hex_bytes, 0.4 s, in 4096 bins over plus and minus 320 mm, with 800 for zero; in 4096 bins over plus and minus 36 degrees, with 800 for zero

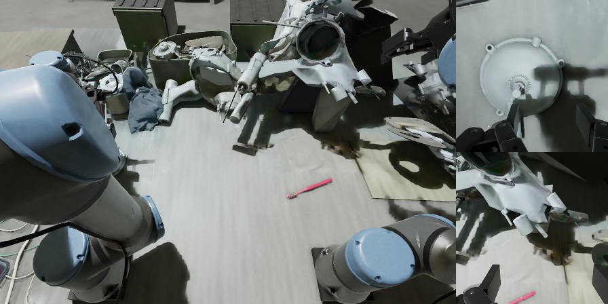R 405 320 497, 1 85 52, 100 0 -2, 88. L -416 647 497, 0 100 0, 100 0 -1, 60. Camera 773, 1 81 59, 100 -1 0

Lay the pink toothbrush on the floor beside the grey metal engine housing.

80080080080080080000084F89A8118018038A04F5
